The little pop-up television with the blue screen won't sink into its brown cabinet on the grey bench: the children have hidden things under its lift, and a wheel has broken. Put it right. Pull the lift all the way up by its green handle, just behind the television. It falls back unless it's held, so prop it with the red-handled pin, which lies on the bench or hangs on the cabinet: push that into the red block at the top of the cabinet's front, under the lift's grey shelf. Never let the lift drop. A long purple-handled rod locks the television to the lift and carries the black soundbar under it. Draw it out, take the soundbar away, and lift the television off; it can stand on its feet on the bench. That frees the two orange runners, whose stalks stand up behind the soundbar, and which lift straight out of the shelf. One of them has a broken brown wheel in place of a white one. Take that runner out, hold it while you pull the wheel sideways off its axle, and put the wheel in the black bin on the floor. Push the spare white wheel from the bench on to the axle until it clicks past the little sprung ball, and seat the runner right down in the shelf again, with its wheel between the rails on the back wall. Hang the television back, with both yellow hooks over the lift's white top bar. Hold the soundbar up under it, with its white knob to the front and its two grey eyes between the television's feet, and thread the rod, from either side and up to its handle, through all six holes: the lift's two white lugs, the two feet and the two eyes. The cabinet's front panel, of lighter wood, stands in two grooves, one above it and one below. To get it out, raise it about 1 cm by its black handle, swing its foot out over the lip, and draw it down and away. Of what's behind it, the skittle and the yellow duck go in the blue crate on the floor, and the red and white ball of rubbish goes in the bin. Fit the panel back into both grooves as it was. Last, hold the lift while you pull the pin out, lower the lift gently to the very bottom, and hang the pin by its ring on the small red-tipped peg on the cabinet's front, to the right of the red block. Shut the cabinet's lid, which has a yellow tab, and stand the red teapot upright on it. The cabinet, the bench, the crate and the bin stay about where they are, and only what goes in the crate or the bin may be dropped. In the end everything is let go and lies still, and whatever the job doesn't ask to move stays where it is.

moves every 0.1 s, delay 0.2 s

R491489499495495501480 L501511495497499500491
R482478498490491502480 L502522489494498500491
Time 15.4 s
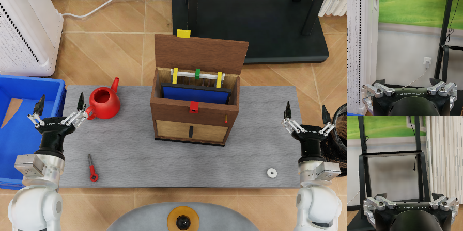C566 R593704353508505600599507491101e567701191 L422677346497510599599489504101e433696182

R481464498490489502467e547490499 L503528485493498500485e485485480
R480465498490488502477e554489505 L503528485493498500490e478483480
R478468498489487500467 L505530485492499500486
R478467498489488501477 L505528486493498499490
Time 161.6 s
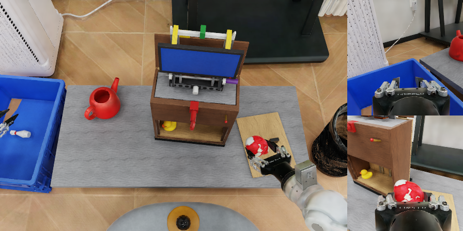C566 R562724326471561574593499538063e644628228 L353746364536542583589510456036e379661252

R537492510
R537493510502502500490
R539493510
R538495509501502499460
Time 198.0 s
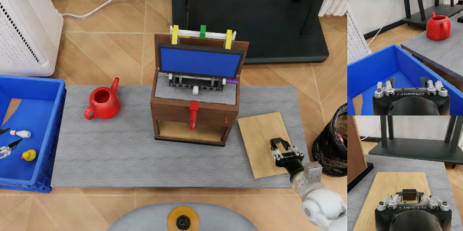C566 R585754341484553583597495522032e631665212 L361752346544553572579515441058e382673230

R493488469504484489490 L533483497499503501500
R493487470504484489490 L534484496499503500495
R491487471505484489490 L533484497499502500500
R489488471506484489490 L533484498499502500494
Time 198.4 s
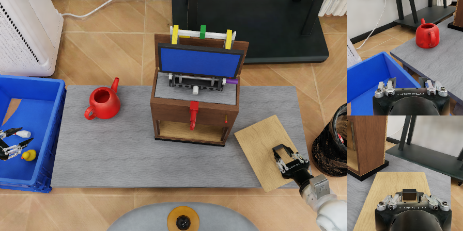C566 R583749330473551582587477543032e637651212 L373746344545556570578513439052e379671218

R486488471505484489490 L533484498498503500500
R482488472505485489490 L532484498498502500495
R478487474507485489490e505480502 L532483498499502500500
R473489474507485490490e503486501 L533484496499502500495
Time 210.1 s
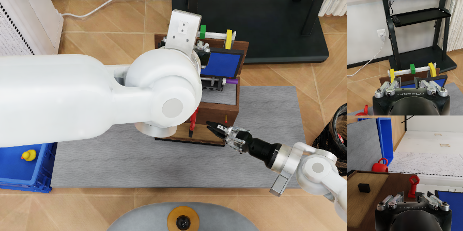C566 R519696331416512553487401502026e635658225 L504633355512561578598506481031e409565275

R501494501500499499500e500500499 L509503504500496498500e506519522
R500495500 L510504504500497497500
R500495501500499499500 L509502504500497498500
R499496499 L508502504500497498500
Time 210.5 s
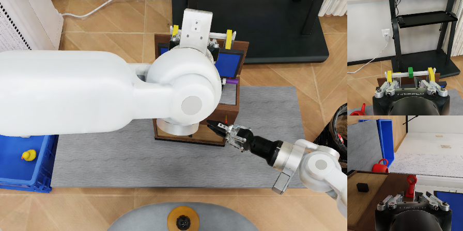C566 R519694331416514552485401502026e636657225 L507634356508560580599503487031e413568281

R500495501 L507502504500497498500e507510513
R500497500 L505503502e503512512
L504503500
L502501499
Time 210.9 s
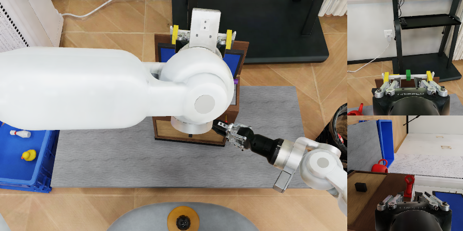C566 R519692331415514551484401502026e636657225 L509635358506560580600501492031e416569284

hold
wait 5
R492502504499500499500 L501506507
R485503507499500498500 L501511513
R484500506 L499512512
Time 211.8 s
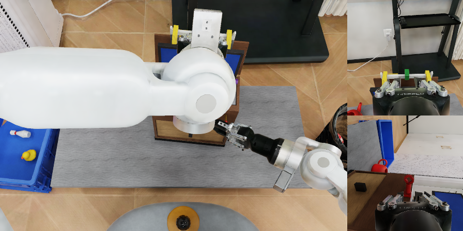C566 R518693332416516551483402503026e635658226 L510635359507559580600500491031e416571286

R487499505500500499500 L499510510
R489501504 L500508509e500512508
R490499504 L500508508e500512508
R491501503 L500507506
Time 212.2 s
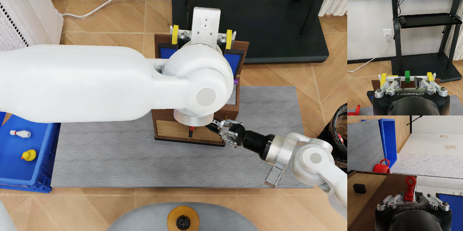C566 R513693334416518551481402503026e633663228 L510639363507559580600501491031e417574288

R495501503 L500503504
R496501503 L500503504
R495502504 L501504506
R493503504 L501506507
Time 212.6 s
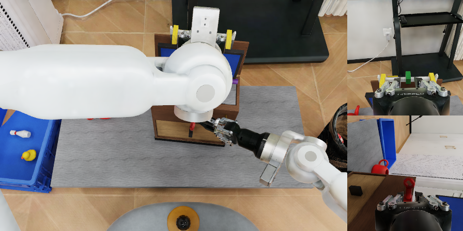C566 R511693335416518551481402503026e631665230 L510641365507560580600500491031e417576290

R495502502 L500504504
R498501501 L500502501
R499501501 L500501501
R499501501500500499474 L500501501500500500468
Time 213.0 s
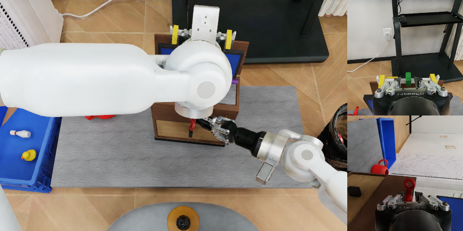C566 R509694336416518551481402503026e630667231 L510642367507560580600500491031e417577290

R499501501500500499474 L500502501500500500468
R499500501500500500484 L500501501500500500479
R499500501500500500486 L499501501500500500489
R499500500500500500486 L499501501500500500489
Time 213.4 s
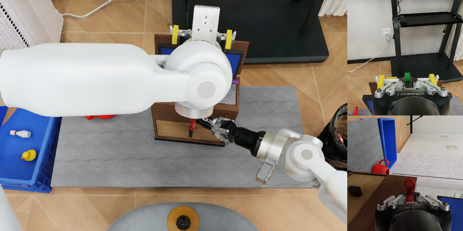C566 R509694336416518551481402503014e630667231 L511642367507559580600500491012e417577291

R499499500500500500486 L499501501500500500488
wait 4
L499499500
L499497500
L500495500
L500493500
L500493499
L500493499
R500500497 L500494500
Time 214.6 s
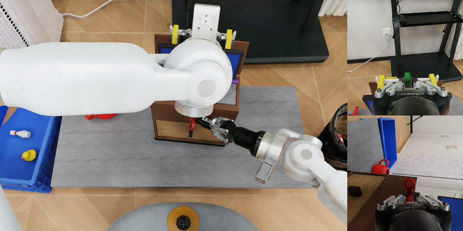C566 R509694336416519551480402503014e630667231 L511641367507560580600500491012e417577290

R500500494 L500495500
R500500491 L500495500
R500500490 L500495499
R499501481 L500495499e498503501
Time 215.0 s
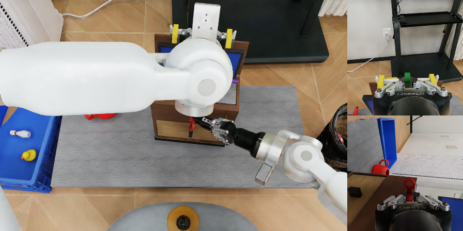C566 R509694335416518551481402504014e631666230 L511641367507560580600500491012e417577290

R498501471 L500495500e498503501
R498501467 L500497500
R498501468498500500490 L500498500
R500502480493504505490 L500498499
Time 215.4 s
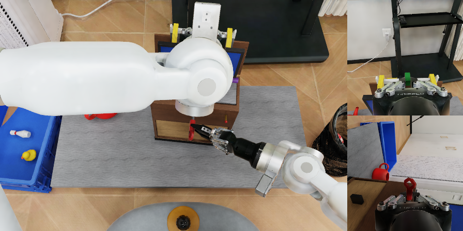C566 R508694326416518551481402503014e633663226 L511640367507560580600500491012e417577291

R502503491488508509490 L500497500
R505505497487510510490 L500506500
R504504497487510511490 L500515500
R504505498487510511490 L500524499
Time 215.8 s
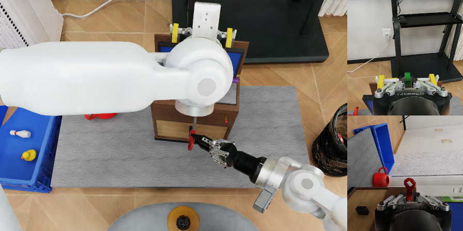C566 R509694321420516557493402518014e634660221 L511641367507560580600500491012e417578291

R504505498487510511490 L500527499
R505504499487510511490 L500529499
R506504499487509511490 L500529500
R508504501487509511490 L500529500
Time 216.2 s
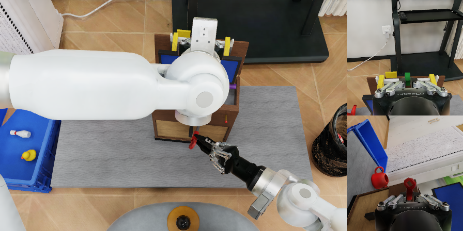C566 R511696321427515566513407535014e633662216 L511651367507559580600500491012e418582294

R509505502487510510490e494507484 L500529499
R510505503487510511490e494507483 L500529499
R511505503487510512490 L500529500
R513506504487510511490 L500529500
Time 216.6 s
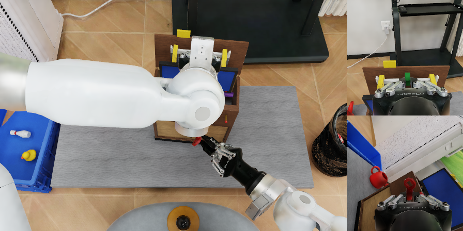C566 R514697322434516573534420549014e632664211 L511663367507559580600500491012e420587297

R513506504487510511490 L500528499
R513505505488510511490 L500528499
R512505505488510511490 L500529500
R512506504487510511490 L500530500
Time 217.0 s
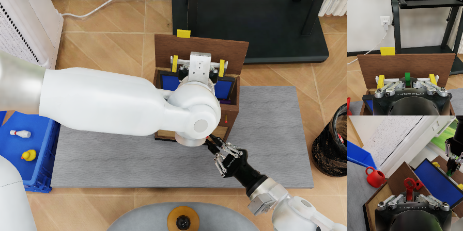C566 R520699324442520579554437555014e629666207 L511674367507559580600500491012e422592300

R511505504487510511490 L500530499
R511505504488510511490 L500529499e503523507
R510504504489509510490 L500527500e502523506
R507503502493505506490 L501518499
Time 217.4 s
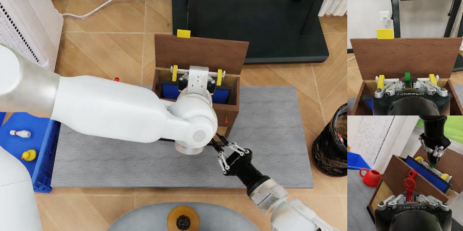C566 R524702326450526583572458556014e627668203 L511686367507559580600500491012e424598302

R507502502494506506490 L500515499
R508504502491507507490 L500514500
R506504501492506507490 L500514500
R507502503493506507490e489509490 L500511500
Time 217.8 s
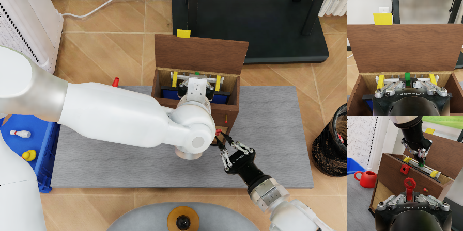C566 R527704326455532584581474553014e624671200 L511693367507559580600500491012e425604304

R508505503491507507490 L500508500
R508503503492507507490 L501506500e498509501
R507502502493506507490 L501504500e498509501
R507503502492506507490 L501503500
